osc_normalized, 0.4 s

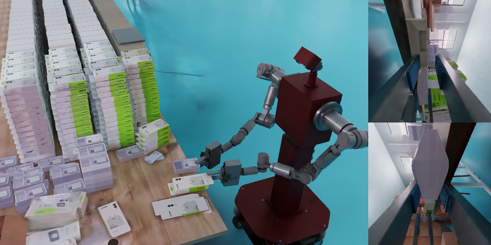R 548 -101 18, 93 37 0, 0 -1 -100, 27. L 532 20 33, 99 -14 5, -4 1 100, 25. Base. Head 0 54. Camera 1153 1298 1339, -29 -77 -56, -94 35 0

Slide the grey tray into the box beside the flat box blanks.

[0.006, -0.002, 0.035, 0.000, 0.000, 0.000, 0.39, -0.147, 0.024, 0.000, 0.003, -0.003, -0.002, 0.24, 0.000, 0.000, 0.000, 0.000, 0.000]
